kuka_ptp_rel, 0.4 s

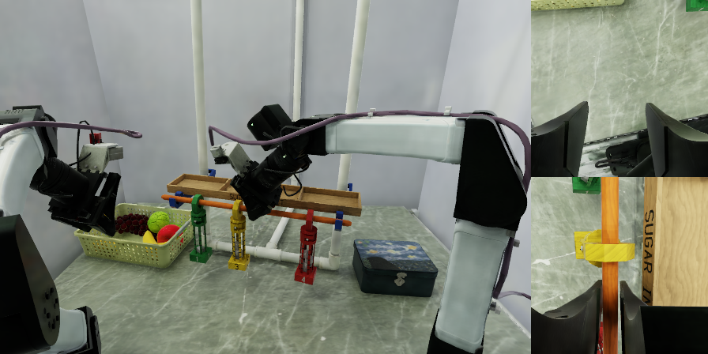R joints 54 93 87 -41 -3 -28, 260 36 222, 38 59 -72, 93 -23 30, 12. L joints 27 48 64 -73 26 34, 173 332 230, 65 -16 -74, -24 -97 0, 52. Camera -321 -11 520, 94 3 -35, 3 -100 0

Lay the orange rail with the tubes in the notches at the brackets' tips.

R: PTP_REL {A1 0.07, A2 0.07, A3 -0.03, A4 0.09, A5 0.03, A6 0.05}
R: GRIP(0.0)
